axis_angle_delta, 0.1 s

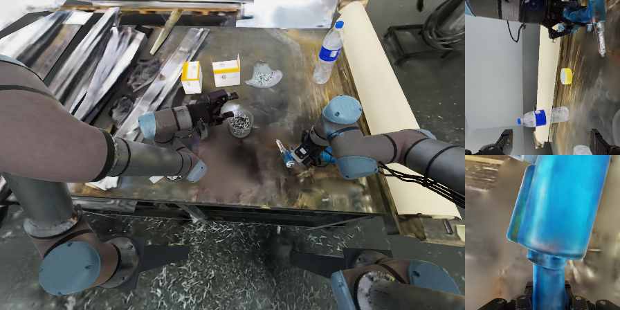R 401 -232 99, 9 -3 -100, -98 -17 -8, 36. L 524 44 240, 47 -87 -17, -5 17 -98, 88. Camera 71 23 760, 44 4 -90, 5 -100 -2

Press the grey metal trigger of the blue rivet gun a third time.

right position: -0.5 -1.0 -1.6; rotation: -0.34 -0.70 0.63 9.1; gripper: 0.0
left position: 0.0 0.0 0.0; rotation: -0.49 -0.32 -0.81 0.1
